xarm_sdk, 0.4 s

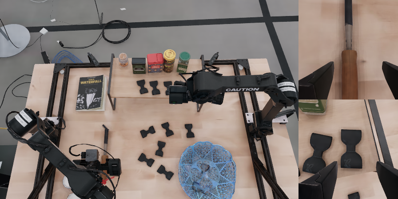R 113 -172 195, 51 -13 -85, -22 -98 1, 46. L -132 213 82, 52 -12 -85, -2 -99 13, 58. Camera -306 22 1033, 42 0 -91, -2 -100 0
right.set_servo_cartesian([113.4, -172.1, 194.8, 179.0, -31.4, -12.1])
right.set_gripper_position(491)
left.set_servo_cartesian([-132.3, 212.6, 82.1, 171.5, -31.1, 3.5])
left.set_gripper_position(616)

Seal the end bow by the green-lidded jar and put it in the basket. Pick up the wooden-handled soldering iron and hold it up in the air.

right.set_servo_cartesian([120.7, -167.7, 162.3, 179.1, -31.4, -12.1])
right.set_gripper_position(474)
left.set_servo_cartesian([-133.5, 215.5, 24.3, 171.5, -31.1, 4.0])
left.set_gripper_position(620)
